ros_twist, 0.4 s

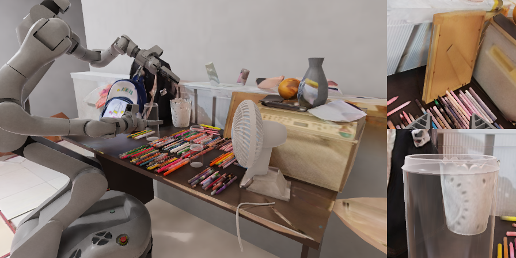R 386 -1 107, 75 63 -18, 64 -77 0, 119. L 528 -30 319, 68 -49 -55, -27 -86 43, 33. Camera 2 -1239 469, 44 85 -31, 89 -46 0

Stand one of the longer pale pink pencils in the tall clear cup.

right_twist: {linear: {x: 0.009, y: 0.006, z: -0.001}, angular: {x: 0.00, y: 0.00, z: 0.00}}
right_gripper: {position: 0.119}
left_twist: {linear: {x: 0.000, y: 0.000, z: 0.000}, angular: {x: 0.00, y: 0.00, z: 0.00}}
left_gripper: {position: 0.035}
